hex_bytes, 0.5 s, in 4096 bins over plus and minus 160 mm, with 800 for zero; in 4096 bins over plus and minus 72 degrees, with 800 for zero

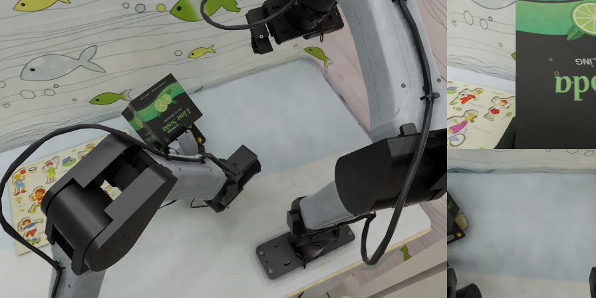R 102 397 477, -18 88 43, 92 -1 40, 98. L -134 611 391, -73 8 68, 68 0 73, 2. Camera 709, 0 85 53, 100 0 0

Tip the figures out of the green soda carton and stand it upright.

8008008008008008000008047C785F82C7F880BFFF
